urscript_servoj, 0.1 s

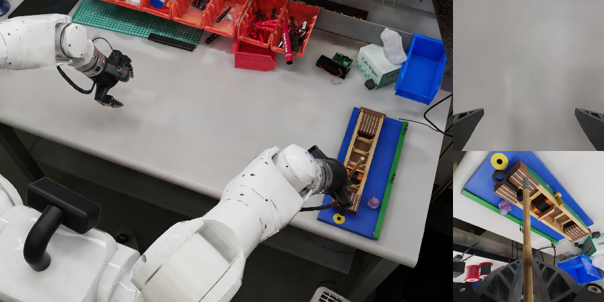R joints 90 -77 -103 -120 10 -7 22, 471 -393 218, 59 -33 -74, 57 81 10, 7. L joints -61 -66 90 -97 -80 0 -34, 505 264 86, 33 -17 -93, -94 -17 -30, 81. Camera -101 -397 1181, 45 24 -86, 48 -88 0
servoj([1.5660, -1.3393, -1.7965, -2.0926, 0.1759, -0.1286, 0.3813]) # right
rq_move(233) # right
servoj([-1.0680, -1.1517, 1.5747, -1.6946, -1.3958, -0.0031, -0.5987]) # left
rq_move(5) # left

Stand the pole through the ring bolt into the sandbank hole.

servoj([1.5774, -1.3561, -1.8129, -2.1215, 0.1338, -0.1063, 0.3784]) # right
rq_move(255) # right
